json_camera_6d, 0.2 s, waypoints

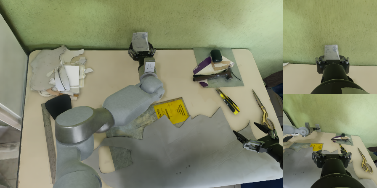R 395 125 774, -40 -48 78, 92 -25 31, 102. L -7 -249 969, -15 -78 61, 98 -6 16, 83. Camera 853, 18 -40 -90
{"right": {"position": [0.395, 0.125, 0.774], "rotation": [-0.051, -0.842, -0.538, 0.917, -0.253, 0.310], "gripper": 0.102}, "left": {"position": [-0.007, -0.249, 0.969], "rotation": [0.088, -0.627, -0.774, 0.985, -0.061, 0.161], "gripper": 0.083}}

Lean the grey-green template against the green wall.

{"right": {"position": [0.395, 0.125, 0.774], "rotation": [-0.051, -0.842, -0.537, 0.917, -0.253, 0.310], "gripper": 0.102}, "left": {"position": [-0.010, -0.254, 0.972], "rotation": [0.085, -0.621, -0.779, 0.986, -0.063, 0.158], "gripper": 0.043}}
